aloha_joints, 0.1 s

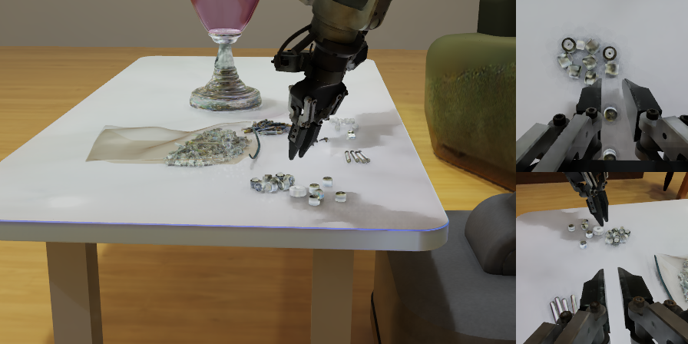R joints -75 57 -5 95 -5 10 -32, 254 50 121, 23 87 -44, 97 -19 14, 14. L joints 73 -39 -1 -104 -20 41 15, 301 245 54, 28 -24 -93, -67 -74 0, 19. Camera 286 1347 365, 6 -95 -30, -100 -7 0
[1.282, -0.685, -0.019, -1.816, -0.349, 0.721, 0.262, 0.21, -1.305, 1.001, -0.084, 1.662, -0.086, 0.174, -0.560, 0.15]

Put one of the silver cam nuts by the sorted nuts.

[1.244, -0.699, 0.023, -1.780, -0.344, 0.721, 0.265, 0.20, -1.220, 1.056, -0.131, 1.592, -0.103, 0.196, -0.614, 0.15]
